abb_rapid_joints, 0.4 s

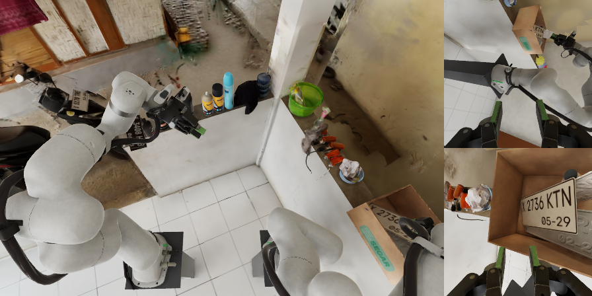R joints -30 -48 -66 -142 -11 122 -17, 25 -739 277, 55 -6 -83, -76 -45 -47, 36. L joints -37 -18 29 -128 -50 90 29, 359 51 422, -37 -80 -48, -24 -41 88, 50. Camera -138 -30 1186, 49 0 -87, -2 -100 -1
T_ROB_R: MoveAbsJ [-30.4,-48.2,-65.6,-141.5,-10.9,122.0,-16.8], vmax, fine, tool0;
T_ROB_R: g_MoveTo 36.2;
T_ROB_L: MoveAbsJ [-37.1,-18.2,29.2,-128.0,-49.8,89.9,29.2], vmax, fine, tool0;
T_ROB_L: g_MoveTo 49.8;

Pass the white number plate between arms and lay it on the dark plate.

T_ROB_R: MoveAbsJ [-25.6,-45.0,-74.3,-134.5,-9.7,120.7,-18.2], vmax, fine, tool0;
T_ROB_R: g_MoveTo 35.8;
T_ROB_L: MoveAbsJ [-39.9,-9.1,30.6,-121.4,-56.5,81.6,31.5], vmax, fine, tool0;
T_ROB_L: g_MoveTo 50.3;
